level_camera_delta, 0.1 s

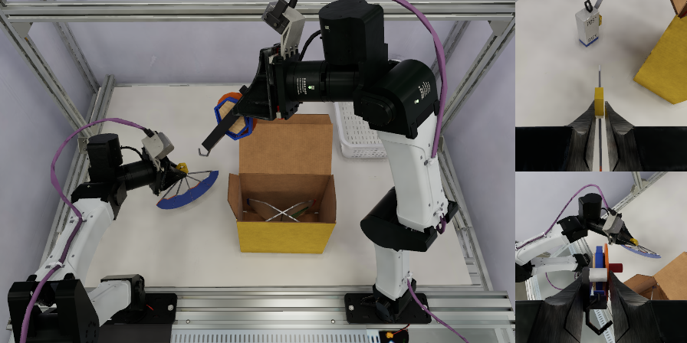R -27 442 389, -90 32 29, 42 46 78, 24. L -192 762 457, 77 36 52, 56 -1 -83, 8. Camera 954, -1 86 51, 100 1 0

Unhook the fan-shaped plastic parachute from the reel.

R484551515488500488476 L500500500500500500492
